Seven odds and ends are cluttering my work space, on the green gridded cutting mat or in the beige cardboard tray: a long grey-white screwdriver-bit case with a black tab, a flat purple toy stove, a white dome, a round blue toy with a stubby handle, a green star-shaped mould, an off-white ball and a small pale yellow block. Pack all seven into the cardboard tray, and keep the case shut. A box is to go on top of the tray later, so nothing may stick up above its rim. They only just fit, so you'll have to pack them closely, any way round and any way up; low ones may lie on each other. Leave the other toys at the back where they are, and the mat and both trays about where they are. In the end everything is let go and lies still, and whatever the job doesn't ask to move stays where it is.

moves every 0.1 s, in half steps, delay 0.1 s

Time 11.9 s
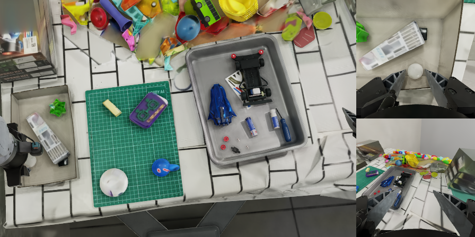C576 R597702315459558570587502549079e630623205 L411748287500600500517500401045e426607268

L500462503
L498446504
L505448512501514502500
L513458515501528502500
L521470521500548500507
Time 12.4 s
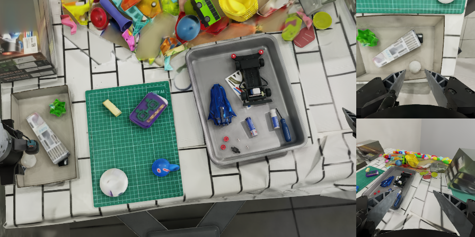C576 R597702315459558570587502549079e630623205 L413738289501600500502500400046e430601268

L526478527500564500507
L529490531501568502509
L529496531501568502506
L531506526500568500500
L531512526500568500500
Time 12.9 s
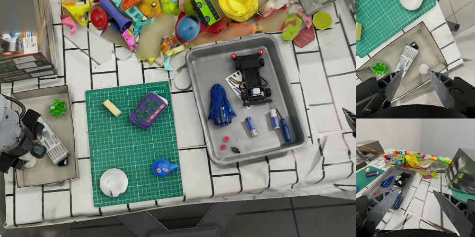C576 R597702315459558570587502549079e630623205 L420736295500600500447500415057e438599271

L527514522500558500500
L523514520500548500500
L512508511500526500500
L505502503500508500500
hold
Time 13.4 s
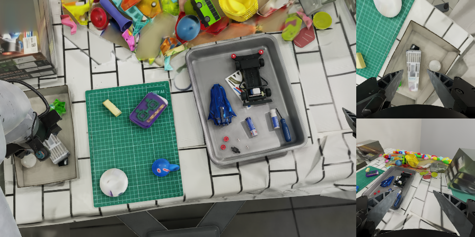C576 R597702315459558570587502549079e630623205 L424739299500600499422500438057e443602274

hold
L504506507
L508512512
L507522508
L501530502
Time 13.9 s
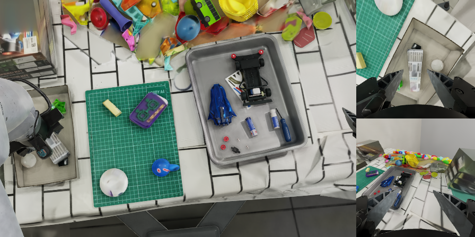C576 R597702315459558570587502549079e630623205 L425741300500600500421500438057e443604275

L500538500
L501540502
L502534499
L500528500
L500518500
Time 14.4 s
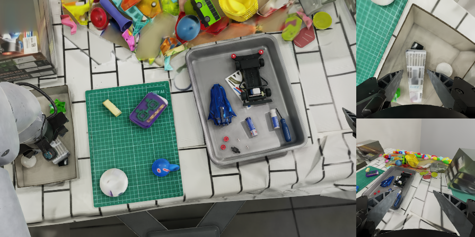C576 R597702315459558570587502549079e630623205 L425749300500600499421499438057e443611277

L500510500
L500502503502498499473
L500498503502498499473
L500498503503500500485
L500498503503500500490
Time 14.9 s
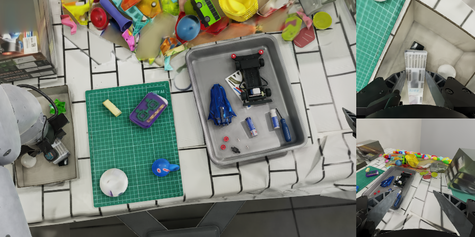C576 R597702315459558570587502549079e630623205 L425750300500600500422500438040e442612277

L500498503500500500490
L500498503500500500490
hold
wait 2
L500492500
L500486500
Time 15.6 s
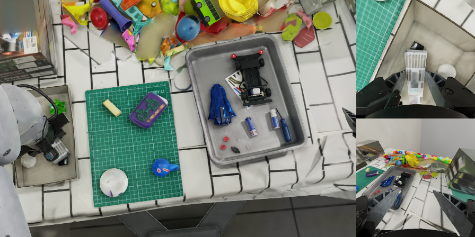C576 R597702315459558570587502549079e630623205 L425749300500600500422500438040e442611277

L499484493500492500490
L501484483500484500490
L503490473500478500490
L505494469500476500490
L506498471499478498490
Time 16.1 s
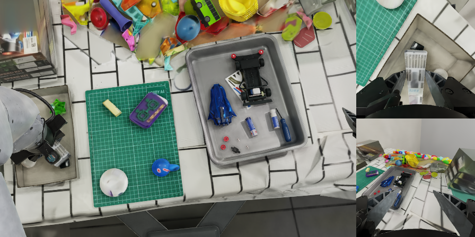C576 R597702315459558570587502549079e630623205 L426747296500600501432501427040e441608276

L506500474499480498490
L504500480500486500490
L504502486498490501490
L502500496
hold
